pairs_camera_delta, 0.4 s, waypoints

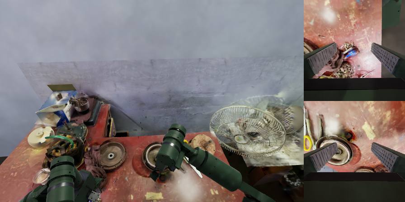R 41 343 702, -12 71 69, -64 48 -60, 85. L -247 440 615, -1 77 64, -26 61 -75, 85. Base. Head 0 39. Camera 831, 0 -77 -63

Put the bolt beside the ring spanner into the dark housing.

R: position x=+0 y=+0 z=+0 rotation rx=+0.0 ry=+0.0 rz=+0.0 | L: position x=+0 y=+0 z=+0 rotation rx=+0.0 ry=+0.0 rz=-0.1 | base forward=+20 left=+0 turn_left=-0.2
